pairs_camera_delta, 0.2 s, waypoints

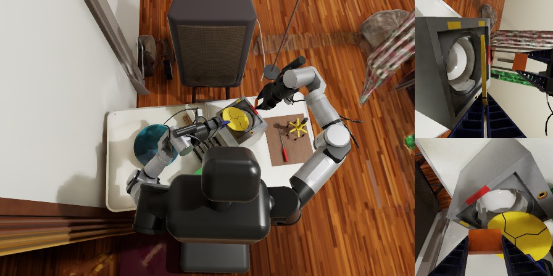R 236 -161 1173, -34 24 91, -13 95 -30, 44. L 99 -75 1173, 75 -34 57, 36 -52 -78, 5. Camera 1403, -1 -31 -95

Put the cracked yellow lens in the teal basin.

R: position x=+0 y=-3 z=-3 rotation rx=+0.3 ry=-0.4 rz=+0.0 grip=-44 | L: position x=+0 y=-1 z=-4 rotation rx=+0.2 ry=+0.1 rz=+0.2 grip=-5
